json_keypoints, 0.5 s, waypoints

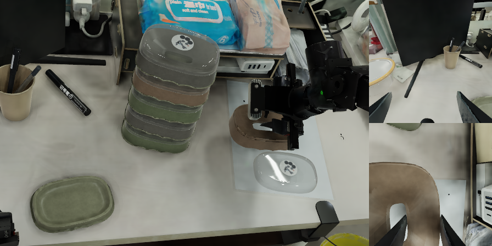R 448 -231 81, 44 24 -86, 90 -11 43, 41. L 244 328 142, 98 12 -13, 12 -99 -4, 88. Camera -105 192 772, 59 -27 -76, -17 -96 21
{"right": {"points": [395.3, -260.4, 184.9, 420.9, -227.9, 68.3, 475.3, -234.3, 94.1]}, "left": {"points": [125.6, 313.4, 157.6, 250.2, 274.9, 140.3, 237.2, 381.8, 144.6]}}

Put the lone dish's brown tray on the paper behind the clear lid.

{"right": {"points": [427.0, -304.0, 167.5, 460.1, -273.0, 54.1, 501.4, -279.4, 73.7]}, "left": {"points": [125.6, 313.4, 157.7, 250.2, 274.8, 140.5, 237.2, 381.8, 144.8]}}
